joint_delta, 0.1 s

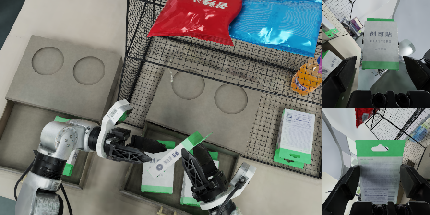R joints -41 -51 69 -41 95 -42 -8, 268 12 216, 70 66 27, 52 -22 -83, 66. L joints -41 49 -7 15 -74 71 -75, 252 80 188, -5 -98 21, -50 21 84, 81. Camera 73 16 934, 34 9 -94, 26 -97 0

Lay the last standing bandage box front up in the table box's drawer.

R501500500500500500500494 L500501498500499499500501
